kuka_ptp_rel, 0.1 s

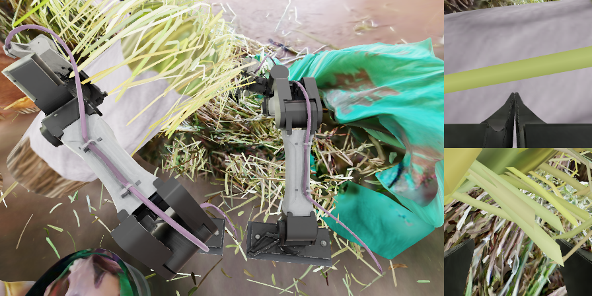R joints 6 148 84 74 -70 -8, 524 71 177, 24 97 6, 93 -25 29, 86. L joints 52 67 62 -20 25 -6, 279 377 399, 84 38 -39, 50 -82 28, 0. Camera -85 2 842, 45 8 -89, 10 -99 -4

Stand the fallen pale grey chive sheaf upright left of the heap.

R: PTP_REL {A1 0.82, A2 3.56, A3 5.90, A4 0.68, A5 -0.54, A6 2.06}
R: GRIP(85.8)
